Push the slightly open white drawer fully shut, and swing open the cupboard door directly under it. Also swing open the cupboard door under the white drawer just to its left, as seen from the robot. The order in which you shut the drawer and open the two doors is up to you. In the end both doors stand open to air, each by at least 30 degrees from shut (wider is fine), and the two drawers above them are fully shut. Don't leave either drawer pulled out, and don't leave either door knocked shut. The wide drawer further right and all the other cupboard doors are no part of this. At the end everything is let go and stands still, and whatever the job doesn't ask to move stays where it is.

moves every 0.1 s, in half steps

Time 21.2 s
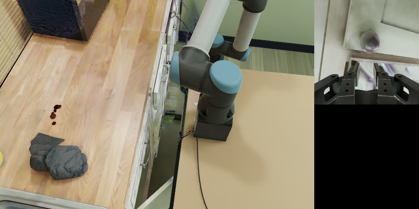C555 R514790517403508478523521405024

R487498499
R493498499
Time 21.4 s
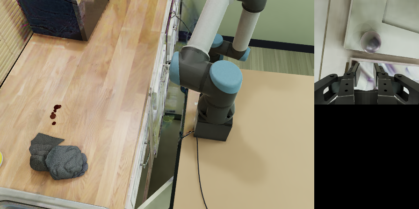C555 R514790518403508479523521405024

R494498497
R497498497
R497498497
R497498497
R496498499
R496498499
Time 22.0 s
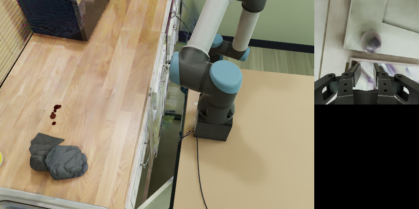C555 R513790518403508478523521405024

hold
hold
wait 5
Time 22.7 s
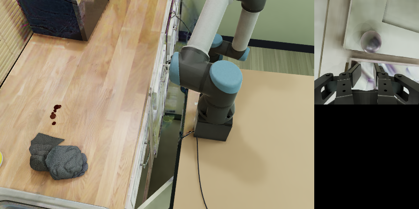C555 R513790517403508478523521405024

R513500498501496499540
R524500497500492497540
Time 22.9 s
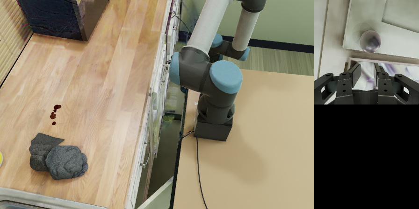C555 R514790517403508477524521405030

R541518499498484496540
R553536504496480496540
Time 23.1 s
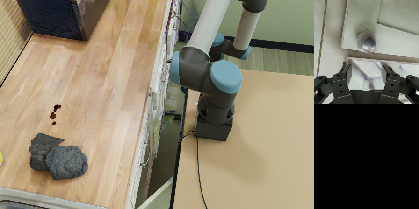C555 R517791517405509472530520407055

R540552509497480497536
R519554509497486497524
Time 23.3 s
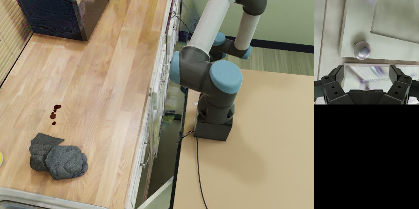C555 R521794517406510467535518408073

R493548510500490497512
R486542509500492497500
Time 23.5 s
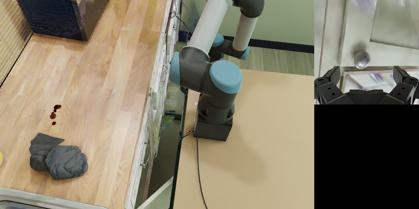C555 R520800518408511463538518409085

R478530507
R473524506
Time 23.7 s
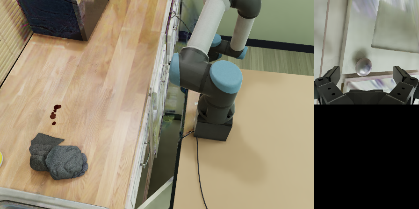C555 R518802519408511461540518410085

R470514503
R472510504
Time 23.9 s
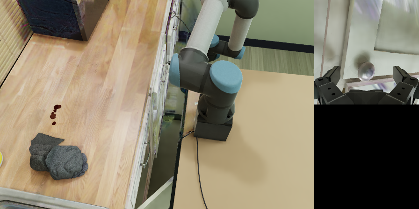C555 R515803519408511461540518410085

R479506503
R483506501
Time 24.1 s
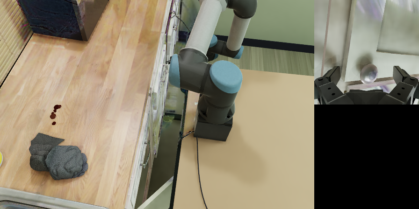C555 R514803520408511461540518410085

R493506499
R496504499
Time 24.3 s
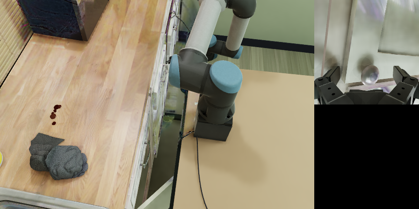C555 R513803520408511461540518410085

R501504499
hold
R500504500
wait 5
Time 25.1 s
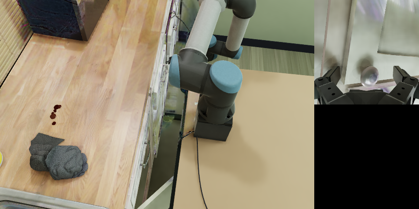C555 R512804519408511461540518410085

R501502496
R498502490
R498502487
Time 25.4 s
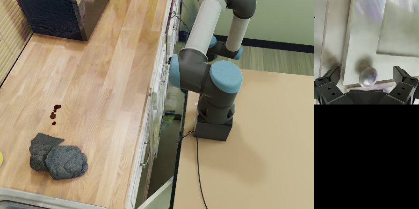C555 R512804519408511462540518410085

R498500487
R504498490
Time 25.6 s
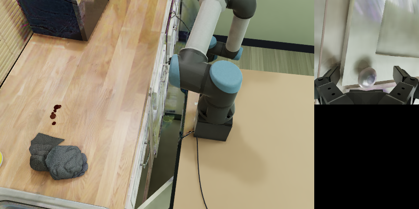C555 R512804518408511462539518410085

R507498490
R515498489
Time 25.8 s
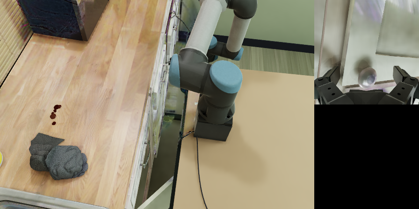C555 R513804518408511462539518410085

R521498489499496499500
R532498486497494497500
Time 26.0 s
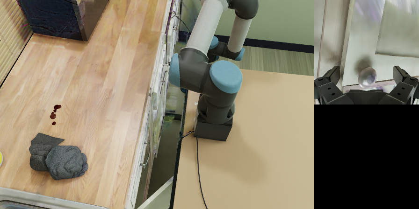C555 R515804518408511462539518410085

R539498484498492496500
R550496480497492495500
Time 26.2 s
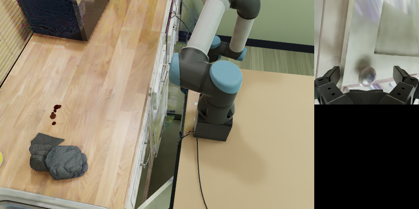C555 R519804517409513460541517411085

R556496480497490495500
R561496474491490498500
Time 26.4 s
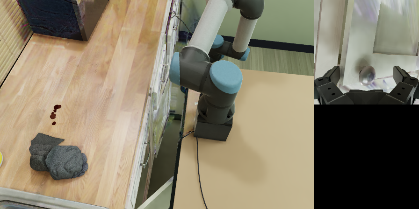C555 R525804516410514458544515411085

R562494473489488498500
R563494468487490499500
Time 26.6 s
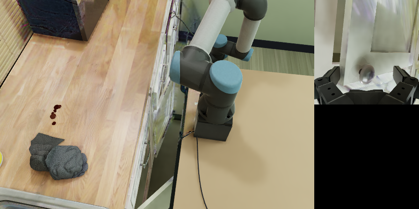C555 R529804515411513456546513412085

R562494467487490499500
R560494466487490502500
